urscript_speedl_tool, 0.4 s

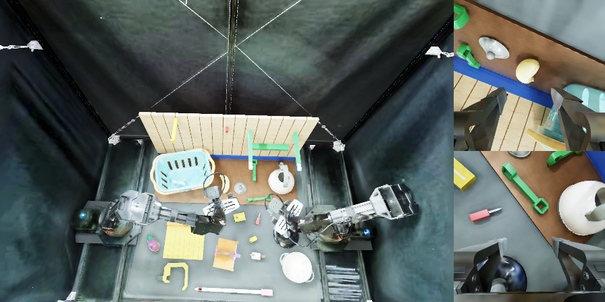R 261 1150 265, -21 86 47, 61 -25 75, 64. L 12 1146 330, 7 67 74, -92 32 -21, 54. Camera 1228, 2 90 44, 100 -2 0

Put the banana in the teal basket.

speedl(in_tool([0.000, 0.000, 0.000, 0.00, 0.00, 0.00]), a=5) # right
rq_move(0) # right
speedl(in_tool([-0.009, -0.004, 0.014, -0.43, 0.02, -0.19]), a=5) # left
rq_move(47) # left
